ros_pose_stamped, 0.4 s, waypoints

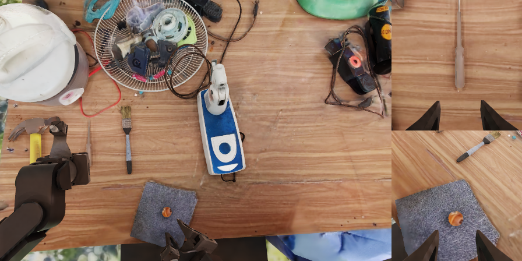R 198 69 90, 61 48 -63, 72 -67 18, 39. L 363 302 79, 26 2 -97, 4 -100 -1, 41. Camera 298 54 716, 22 -7 -97, -5 -100 6
right_pose: {position: {x: 0.1981, y: 0.0687, z: 0.0899}, orientation: {x: -0.812, y: -0.393, z: -0.422, w: 0.093}}
right_gripper: {position: 0.0386}
left_pose: {position: {x: 0.3632, y: 0.3020, z: 0.0793}, orientation: {x: -0.991, y: -0.019, z: -0.130, w: 0.008}}
left_gripper: {position: 0.0413}

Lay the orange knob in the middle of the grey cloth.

right_pose: {position: {x: 0.1973, y: 0.0641, z: 0.0900}, orientation: {x: -0.808, y: -0.400, z: -0.423, w: 0.087}}
right_gripper: {position: 0.0396}
left_pose: {position: {x: 0.3627, y: 0.3014, z: 0.0791}, orientation: {x: -0.991, y: -0.017, z: -0.132, w: 0.006}}
left_gripper: {position: 0.0424}
